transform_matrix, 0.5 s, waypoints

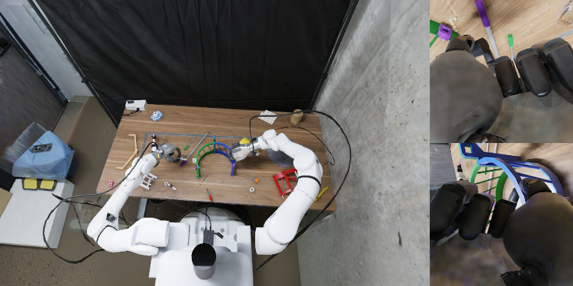R 559 -94 128, 66 42 -62, 48 -87 -7, 6, tips -65 -155 226, -65 -168 226, -31 -138 134, -12 -143 127, 7 -146 125. L 506 233 121, -3 -26 -97, 100 -4 -2, 19, tips -50 156 218, -50 185 219, -18 147 127, 0 153 117, 17 159 112. Camera -125 -11 1378, 51 2 -86, 5 -100 1
right matrix: 0.572 0.482 0.664 0.559 0.255 -0.873 0.415 -0.094 0.780 -0.068 -0.622 0.128; gripper: 0.006; thumb: -0.065 -0.155 0.226; index: -0.065 -0.168 0.226; middle: -0.031 -0.138 0.134; ring: -0.012 -0.143 0.127; little: 0.007 -0.146 0.125
left matrix: 0.033 0.999 -0.027 0.506 0.965 -0.039 -0.260 0.233 -0.261 -0.018 -0.965 0.121; gripper: 0.019; thumb: -0.050 0.156 0.218; index: -0.050 0.185 0.219; middle: -0.018 0.147 0.127; ring: 0.000 0.153 0.117; little: 0.017 0.159 0.112

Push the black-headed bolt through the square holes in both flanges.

right matrix: 0.573 0.482 0.663 0.559 0.255 -0.874 0.415 -0.094 0.779 -0.068 -0.623 0.128; gripper: 0.000; index: -0.065 -0.167 0.226
left matrix: -0.151 0.988 0.031 0.621 0.932 0.152 -0.330 0.121 -0.331 -0.021 -0.943 0.190; gripper: 0.000
